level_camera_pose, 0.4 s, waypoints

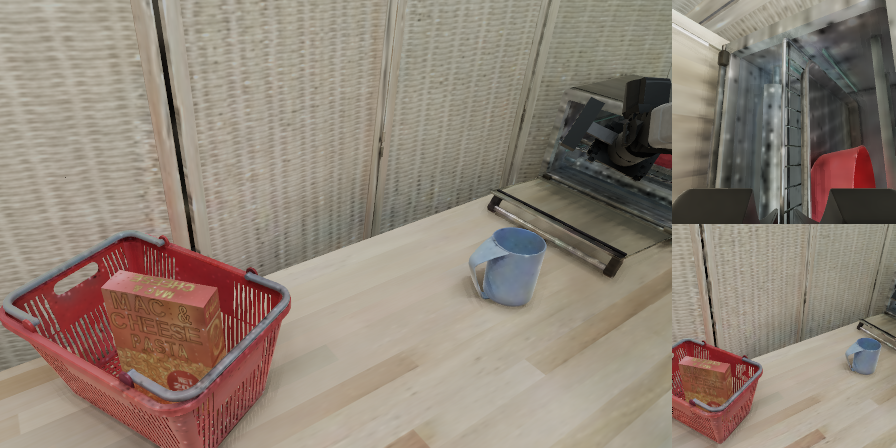R 570 382 852, 30 50 81, 49 -81 32, 11. Camera 497, 1 51 86, 100 -1 0
R643595463530550581549419532011

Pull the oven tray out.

R635596456531550581550419531005
